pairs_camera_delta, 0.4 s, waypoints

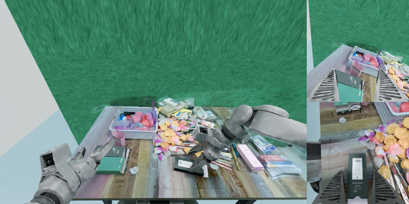R 185 291 611, -41 71 58, 24 -53 82, 84. L -225 179 505, 2 -17 98, 95 -31 -8, 119. Base. Camera 638, 0 -84 -54

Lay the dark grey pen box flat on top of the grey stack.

R: position x=+1 y=+25 z=+14 rotation rx=+0.1 ry=-0.4 rz=-0.3 grip=+2 | L: position x=+0 y=+0 z=+0 | base forward=+0 left=+0 turn_left=+0.0
